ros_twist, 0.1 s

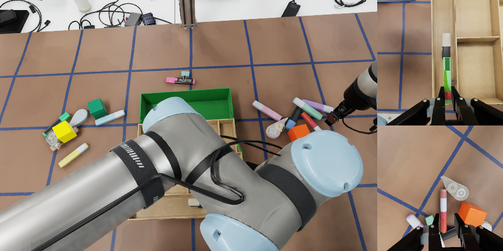R 502 -442 95, -5 9 -99, -54 84 10, 29. L 256 -111 205, -1 21 -98, 100 3 0, 14. Camera 183 -30 793, 41 4 -91, -1 -100 -5

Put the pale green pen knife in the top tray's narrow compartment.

right_twist: {linear: {x: -0.010, y: 0.000, z: -0.115}, angular: {x: 0.00, y: 0.00, z: 0.00}}
right_gripper: {position: 0.029}
left_twist: {linear: {x: -0.001, y: 0.000, z: -0.068}, angular: {x: 0.00, y: 0.00, z: 0.00}}
left_gripper: {position: 0.000}
